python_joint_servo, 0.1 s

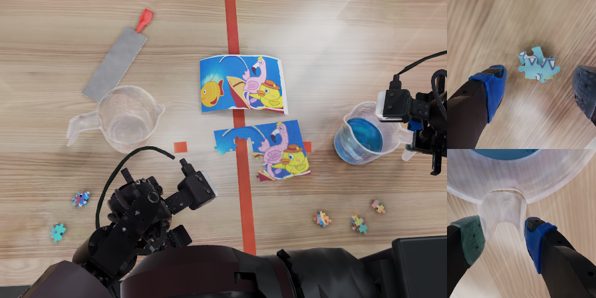R joints 49 54 -79 72 36 44 -36, 276 -263 79, 1 0 -100, 97 -23 1, 25. L joints 0 -39 38 92 -14 -26 48, 158 146 17, 10 -19 -98, -88 -48 0, 43. Camera 2 199 853, 31 -18 -93, -6 -98 17
right.servo_j([0.863, 0.938, -1.374, 1.253, 0.623, 0.768, -0.621])
right.gripper.move(0.025)
left.servo_j([0.005, -0.676, 0.663, 1.612, -0.238, -0.453, 0.832])
left.gripper.move(0.043)

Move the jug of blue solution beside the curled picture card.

right.servo_j([0.860, 0.938, -1.371, 1.256, 0.620, 0.768, -0.624])
right.gripper.move(0.019)
left.servo_j([0.005, -0.677, 0.661, 1.612, -0.239, -0.454, 0.832])
